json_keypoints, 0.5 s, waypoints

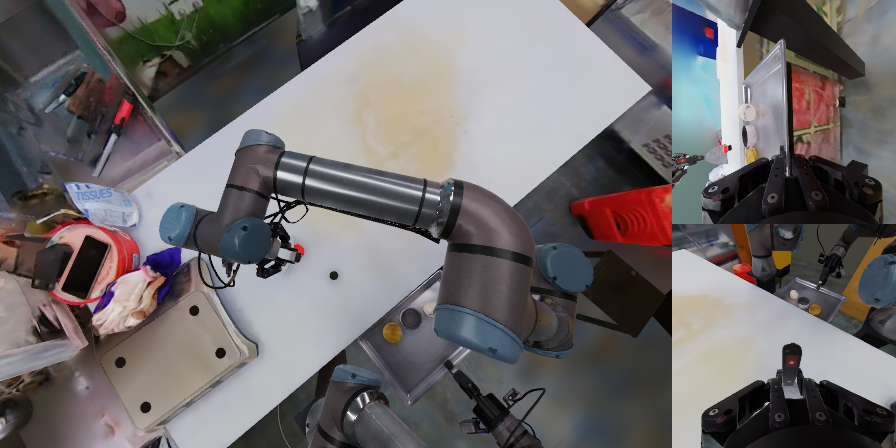R 434 147 154, -41 -30 -86, -61 79 1, 26. L -104 -13 -18, 80 1 -60, -60 0 -80, 7. Camera 332 78 904, 12 -10 -99, -62 -78 0
{"right": {"points": [483.1, 183.1, 257.0, 447.8, 128.6, 153.5, 419.8, 165.1, 154.0]}, "left": {"points": [-200.9, -14.7, 53.7, -112.4, -13.4, -28.5, -96.5, -13.4, -7.0]}}

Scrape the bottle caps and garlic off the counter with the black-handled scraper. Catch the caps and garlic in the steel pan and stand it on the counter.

{"right": {"points": [395.6, 116.3, 248.9, 340.0, 63.5, 156.0, 327.8, 79.7, 156.3]}, "left": {"points": [-200.9, -14.4, 53.7, -110.5, -13.3, -25.8, -98.6, -13.3, -9.7]}}
